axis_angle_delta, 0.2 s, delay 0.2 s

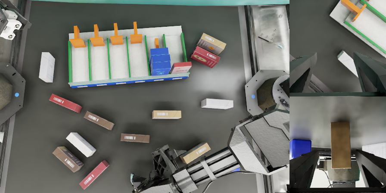R -201 -157 40, 36 -67 -64, 88 48 -1, 44. L 161 299 215, 31 -32 -90, -73 -69 0, 42. Camera -137 -3 677, 21 -3 -98, 1 -100 4

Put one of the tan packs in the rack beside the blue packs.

right position: 0.3 -0.1 -1.0; rotation: -0.93 -0.34 -0.15 1.2; gripper: 4.3
left position: 0.0 0.0 0.0; gripper: 4.3
